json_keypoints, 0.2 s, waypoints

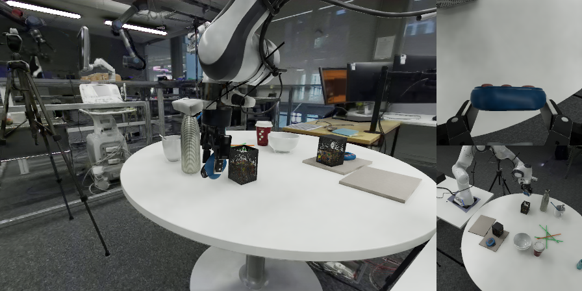R 531 360 96, 3 10 -99, -99 14 -1, 78. Camera 71 625 300, 82 -51 -26, -53 -85 1
{"arm": {"points": [527.3, 348.2, 215.3, 578.8, 353.8, 96.6, 482.2, 367.1, 95.3]}}

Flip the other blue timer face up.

{"arm": {"points": [528.2, 365.5, 203.9, 557.1, 350.2, 84.9, 499.1, 349.9, 84.9]}}
